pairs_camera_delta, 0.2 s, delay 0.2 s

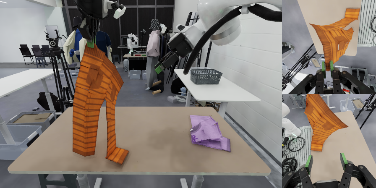R 69 -108 618, -74 61 28, 7 -35 93, 71. L -191 -198 534, -18 69 71, -14 69 -71, 11. Camera 563, -1 -92 -40

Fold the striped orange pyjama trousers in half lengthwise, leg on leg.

R: position x=-13 y=-18 z=-3 rotation rx=+3.0 ry=-4.6 rz=+1.7 grip=-1 | L: position x=-10 y=-43 z=-10 rotation rx=-1.8 ry=-1.8 rz=+2.2 grip=-11
